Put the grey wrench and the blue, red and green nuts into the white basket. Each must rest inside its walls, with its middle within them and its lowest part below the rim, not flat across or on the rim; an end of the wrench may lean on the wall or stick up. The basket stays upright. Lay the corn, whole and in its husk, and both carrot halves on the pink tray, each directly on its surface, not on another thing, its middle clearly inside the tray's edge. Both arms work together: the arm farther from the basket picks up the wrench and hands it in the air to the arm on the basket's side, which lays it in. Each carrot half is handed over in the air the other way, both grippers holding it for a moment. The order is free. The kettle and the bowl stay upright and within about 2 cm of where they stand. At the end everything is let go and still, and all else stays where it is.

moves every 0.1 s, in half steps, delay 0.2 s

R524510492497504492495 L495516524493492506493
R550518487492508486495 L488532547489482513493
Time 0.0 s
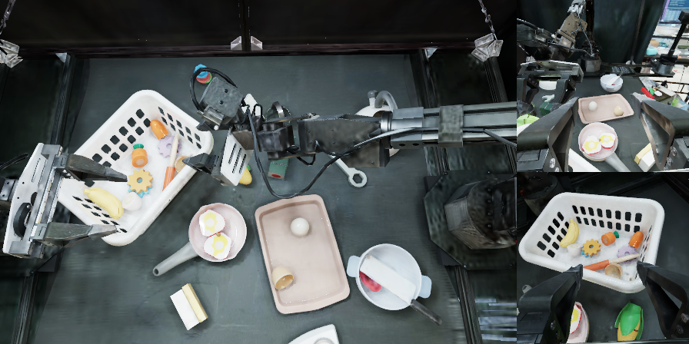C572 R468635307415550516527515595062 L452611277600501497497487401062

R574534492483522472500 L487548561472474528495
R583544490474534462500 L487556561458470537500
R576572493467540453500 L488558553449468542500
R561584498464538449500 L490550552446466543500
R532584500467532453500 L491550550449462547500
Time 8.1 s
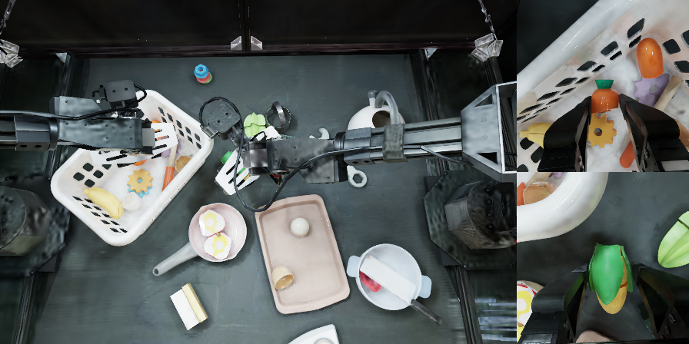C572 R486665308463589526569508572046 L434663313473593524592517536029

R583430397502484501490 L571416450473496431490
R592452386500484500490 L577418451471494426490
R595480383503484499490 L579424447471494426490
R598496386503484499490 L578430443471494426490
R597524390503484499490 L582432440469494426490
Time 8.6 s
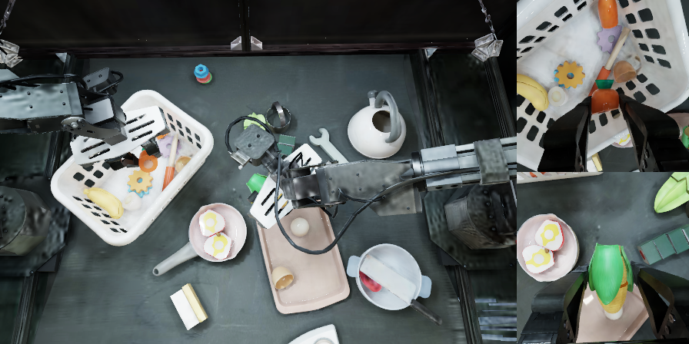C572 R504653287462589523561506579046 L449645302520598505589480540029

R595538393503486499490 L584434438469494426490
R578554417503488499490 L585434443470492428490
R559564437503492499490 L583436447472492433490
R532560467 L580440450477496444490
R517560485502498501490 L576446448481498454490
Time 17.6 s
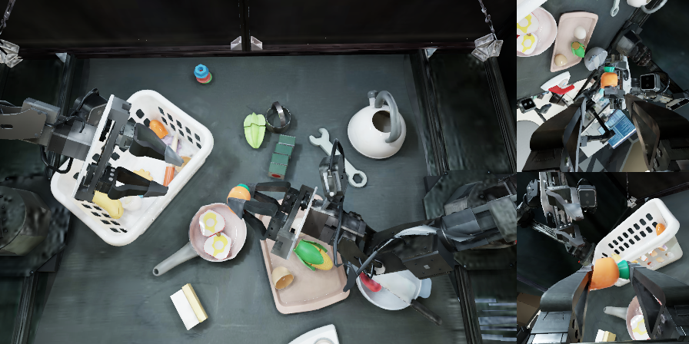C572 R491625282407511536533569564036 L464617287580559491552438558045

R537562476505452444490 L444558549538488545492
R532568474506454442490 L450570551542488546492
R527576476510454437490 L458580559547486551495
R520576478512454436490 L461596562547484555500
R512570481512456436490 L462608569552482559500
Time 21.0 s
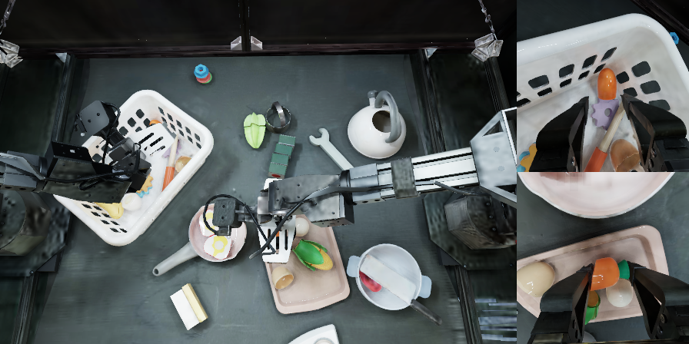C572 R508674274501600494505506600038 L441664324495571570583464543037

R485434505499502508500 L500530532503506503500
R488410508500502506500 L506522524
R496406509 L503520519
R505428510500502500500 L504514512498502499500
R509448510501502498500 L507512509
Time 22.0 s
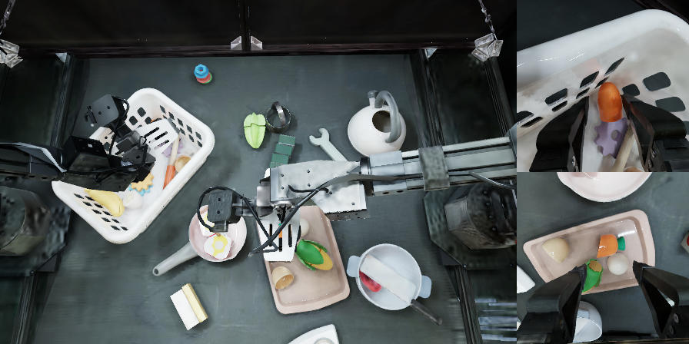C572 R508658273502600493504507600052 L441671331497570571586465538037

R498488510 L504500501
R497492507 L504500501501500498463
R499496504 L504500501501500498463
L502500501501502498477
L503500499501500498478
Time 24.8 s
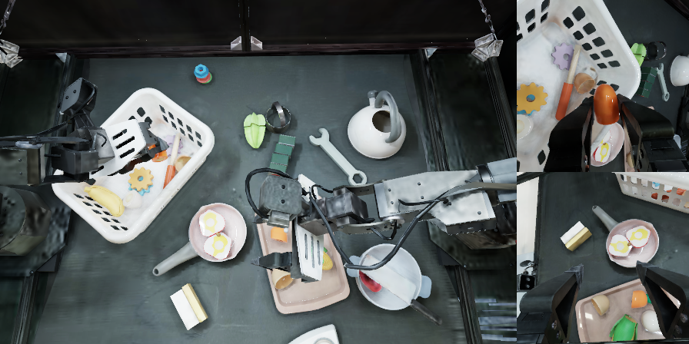C572 R494635267418556491508527596060 L456641304549580535581443517022

R479472565500534554500 L581456437470532467490
R479480565503532546500 L575458446473526470490
R480492552504524529500 L572460447476520473490
R480500540503518519500 L576456444479520477490
R488512525502510505500 L562462456485512483490
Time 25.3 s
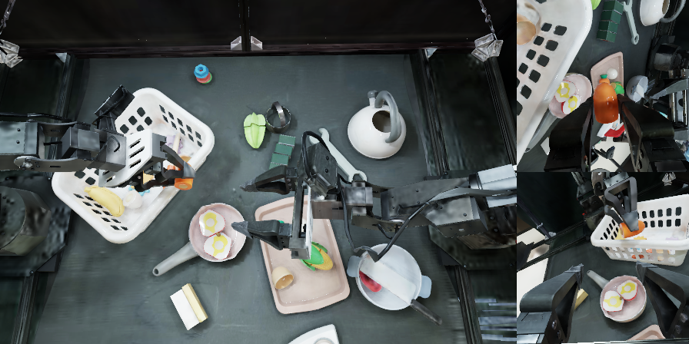C572 R489624279402517512517535592060 L470633289570571504570430510022

R493514512 L551468468492504488490
R494512504 L534476479497502492490
R493512502 L524484488500502494490
R493512502 L517486494
R496514500 L517486496
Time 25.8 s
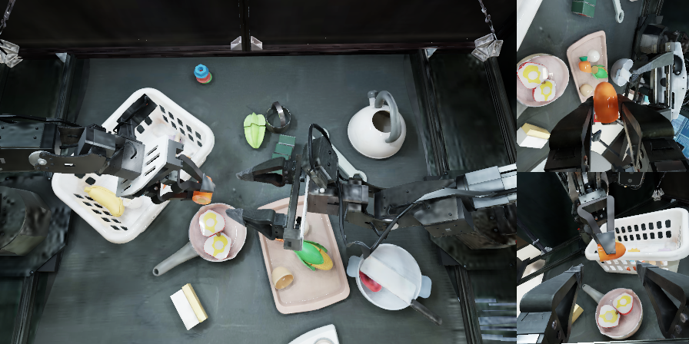C572 R488624282402513516520536591060 L477630284574567496567426512022

R496508500 L517488496
R497506501 L517488496
L512492496
L508494497
L503496497
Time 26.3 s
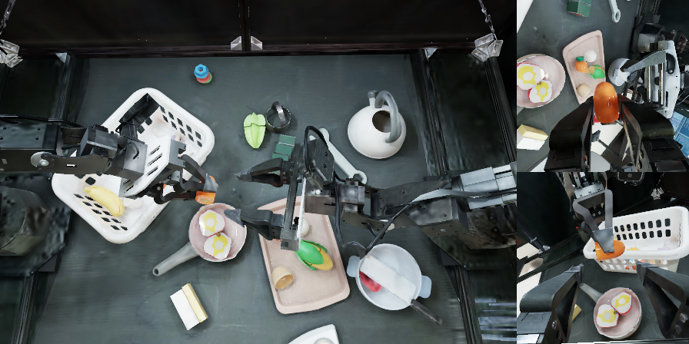C572 R487626282402514516520535592060 L479629284575565496565425512022

hold
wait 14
R487502512506498502500
R472504521512494503500
R457498516512492503500
R454498503510490502500
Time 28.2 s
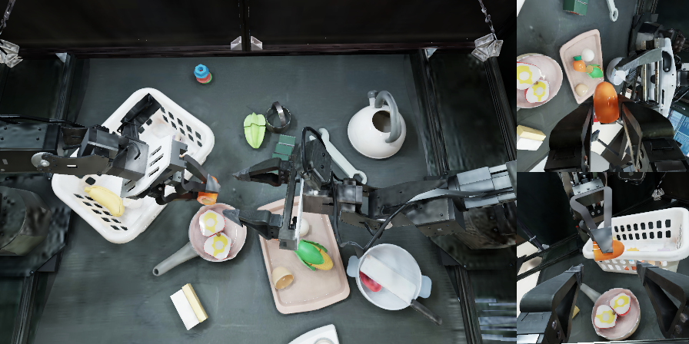C572 R485626284402513515519531593060 L480628283576565496565425511022

R459500495506492502500
R465500495
R475500499
R482500502
R489496500
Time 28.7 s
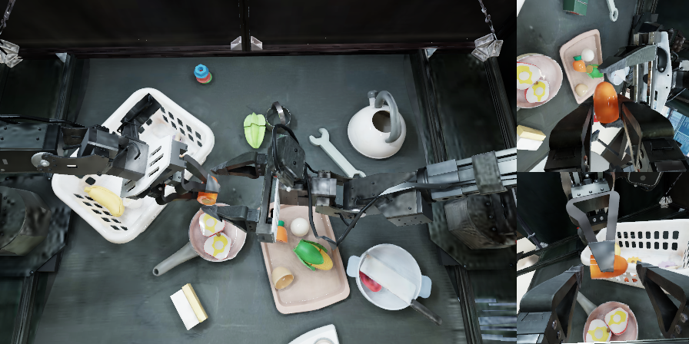C572 R477627285401512511514526595060 L480628283576565496565425511022

R496498499
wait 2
R498494499
R498494499
R500496500498500499460
R501498498498500499460
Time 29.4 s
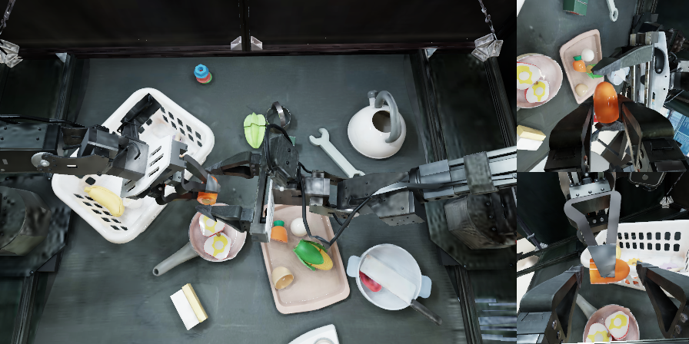C572 R476627285401511511514527595060 L480628283576565496565425511022

R500496500498500499460
R501498498500500500460
R500496500500500500460
R500496500500500500460
hold
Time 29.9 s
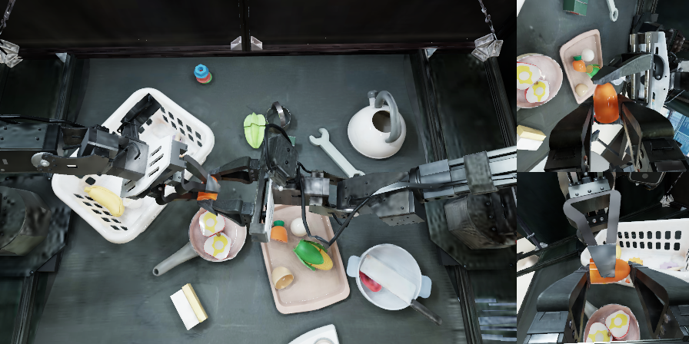C572 R476627285401512511514527595040 L479628283576565496565425511022

R501496503
R500496500
hold
R500496500
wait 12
L500500500497500501520
L500502500499500502520
L499502502500500500515
R499506502
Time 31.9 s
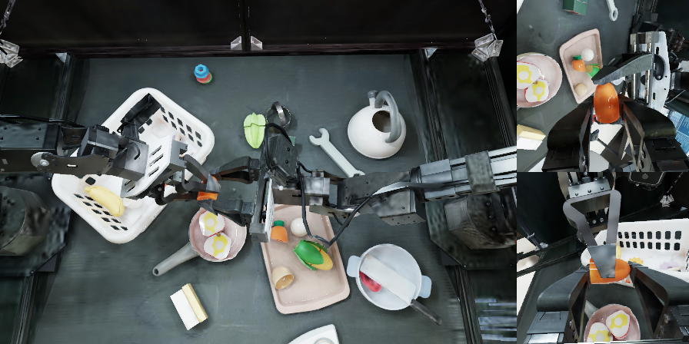C572 R476626285401511511514527595040 L479628283576565496565425511038

R500508500
R500510500
R501508498
R525508497 L486482503
R550506494 L470464505501498496500
R577498485491496494490 L463464518501496498500
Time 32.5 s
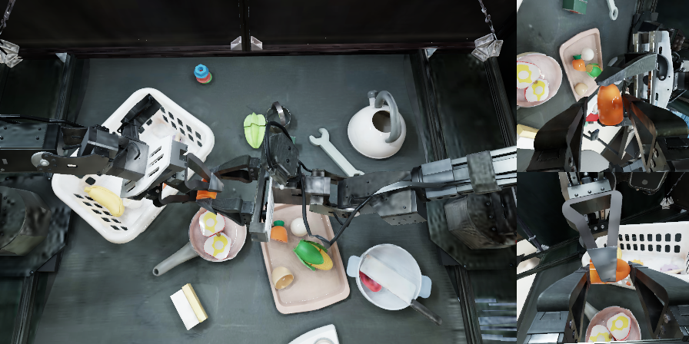C572 R476626285401512511514527595040 L479628283576565495565425511040

R595500473485494490490 L458484531500494504500
R588508455468490479490 L471504568503496510500
R581528441455488467490 L484510597506498513500
R576548433448490456490 L486522619513508527500
R573562428448492447490 L482534624521522540500
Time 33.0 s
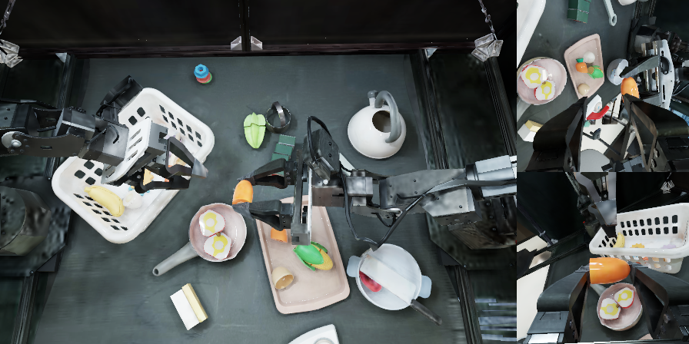C572 R493625280403522505515544589040 L473624292574568498567427509041

R570572424448496441490 L477544624524530548500
R569576422452498436490 L475546625527532551500
R566578420456502431490 L474550627528530554517
R558572417461506431490 L476552628529530552517
R555574425475510428490 L475554630529530552510
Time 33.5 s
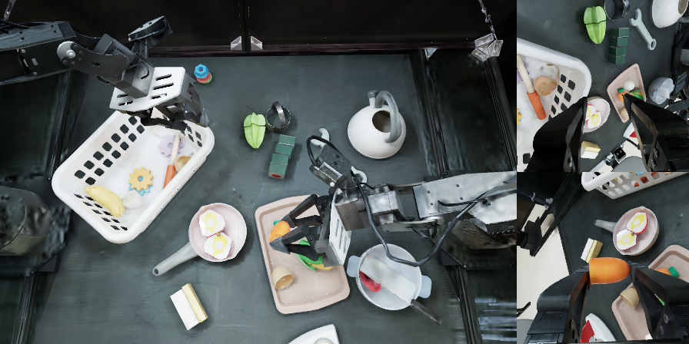C572 R507638265421560488540566564040 L469634320545589500587456480047

R552580428483512427490 L474554632529530552500
R551584436493516424490 L465554634526522544500
R549588440500520423490 L459556638522516537500
R548588454509522428490 L463562632515508521500
R548588465513522434490 L474564621507502509500
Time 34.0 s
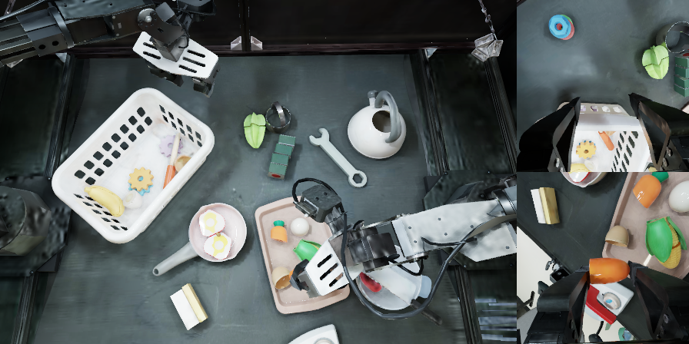C572 R518654250461591485580541545040 L464649348511599511589495454057

R543580483516514448490 L488560592
R536572495515508461490 L496556571503500499500
R520554499509502478490 L504538545
R510542497504500491490 L509522527504500495500
R503532497 L507502516504498495500
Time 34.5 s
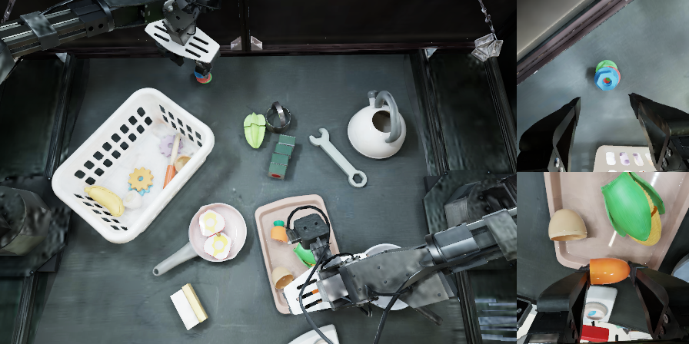C572 R525669247495600496593506536040 L461665366506599513587501451057

R503526497 L503492510504498495500
R508516497 L499486508
R511512498 L497486507
R509508499 L496486505
R509508499 L496486505
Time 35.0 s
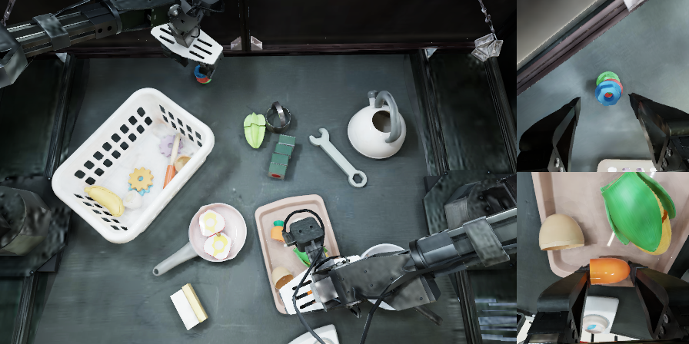C572 R524673246495600496593507536040 L462667368508599514587500451057

R511508500 L499486504
R511508500 L499488502
R509506499 L499488502
R508506501 L499488502
R508504501 L499492502
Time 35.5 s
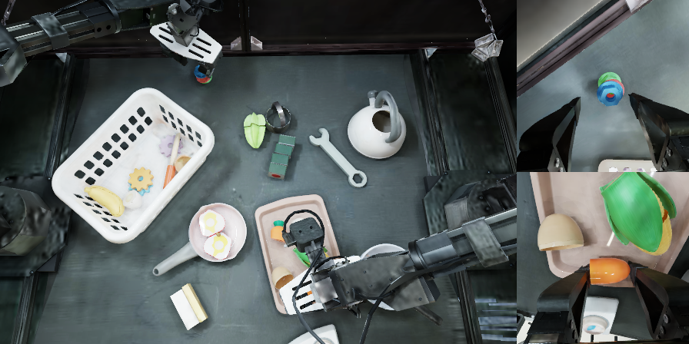C572 R524673246495600496593506536040 L461667368508599515587500451057

R504502500
hold
hold
L499504497
hold
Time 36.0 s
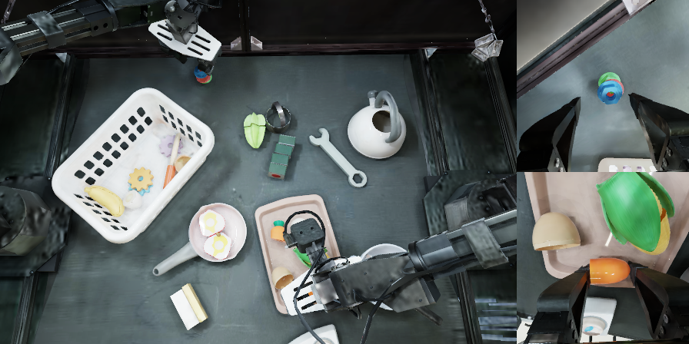C572 R525674246496600497593505537040 L461666368509598515587500452057

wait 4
R500500500499500502515 L502514494499514502500
R502500501499500502515 L506524491499528502500
R494472498499500504513 L511540494497532501500
R491444496497500507500 L513552494497532501500
R495420513498502506500 L507558498497520503500
R497408531498504506500 L508552501497508501500
R504416577499502502500 L506544500
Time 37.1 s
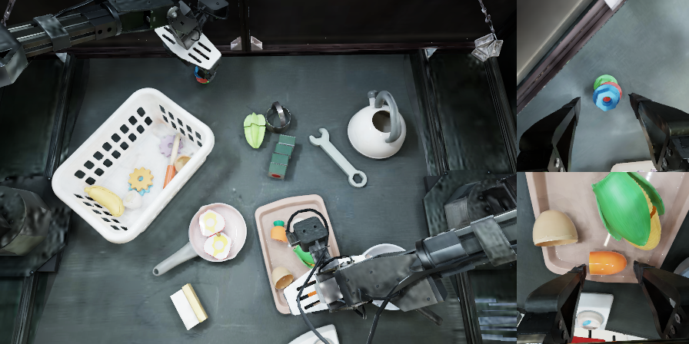C572 R526668246495600496593506537054 L463671368512598513576500435057

R506424616498498499500 L504536501
R515444643500496496500 L502526501
R524460653498492493500 L502518501
R526474652498488493490 L500516500
R526482654498488493490 L501516498
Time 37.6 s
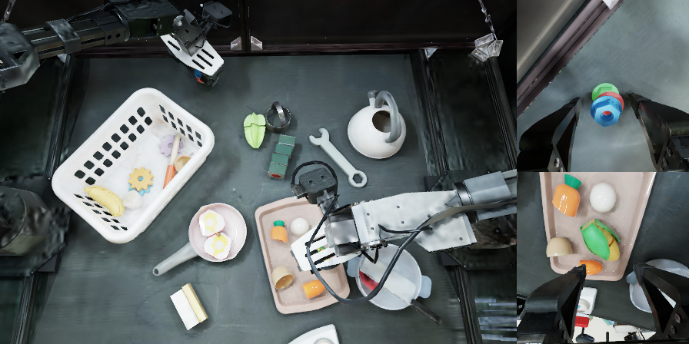C572 R529654269498600496591504542054 L464675368512598513576499435057

R528494653498488493494 L500514500
R526500652496488494500 L500512500
R524514647496486494500 L502506501502502501460
R523526644496486494500 L502506501502502501460
R518544612498486495500 L501506498500500500460
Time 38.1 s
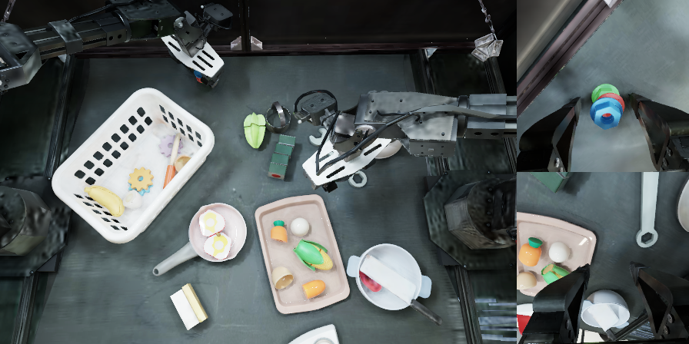C572 R536653302505600493584500554045 L464676369512598513576500435045

R516554586499486497500 L501506496498500499468
R502548550499490502500 L501506496498500499468
R494540532502494505500 L500506496499500502468
R493522517 L500506496
R497510507 L501506496
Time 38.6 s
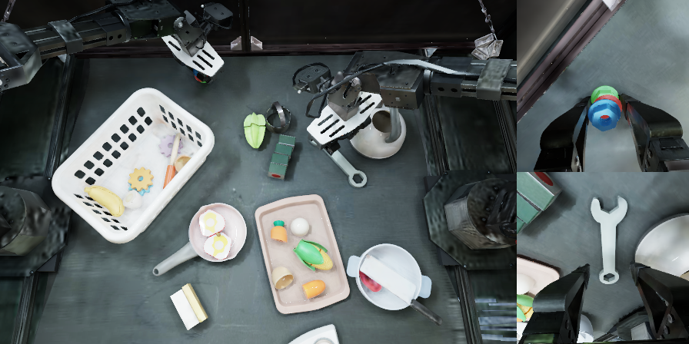C572 R539663319507599493578499562045 L464676369512598514576500434033

R500504506 L502506494
R502502505 L500506494
R503502503 L500506494
R502502505 L500508496
L499506497
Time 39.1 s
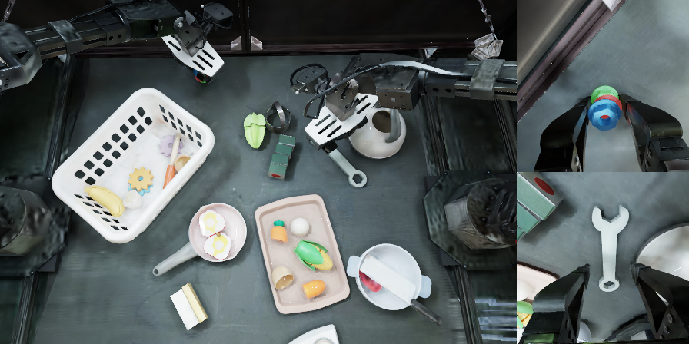C572 R539665319507600493578499563045 L464676369512598514576500434033

L499506497
L499506497
L500504496
L499506497
L499504497
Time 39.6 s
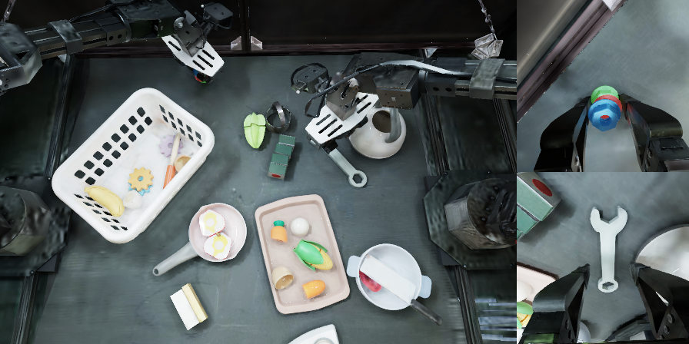C572 R539665320507600493578499563045 L464676369512598514576500435033

L500506496
L499506497
R506516496506500502500 L503480499501500498490
R513534490509500506500 L506452502
R504542495510500506500 L504414500501496496490
R491540501512500509500 L509376499505492493490
R489534500508500507500 L497352480505470493490
R492530499 L484346457502450494490
R494520498 L466364429501436496490
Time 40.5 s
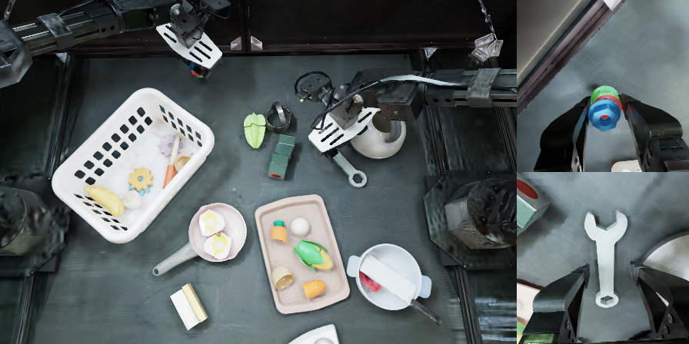C572 R540673320502600499578499562045 L462664367509599512581499442033

R495516496 L450384408501432498490
R495510496 L438420390498430499490
R495506496 L432444383500430500490
R497506497 L429472380500430500490
R497506497 L428488377500430500490
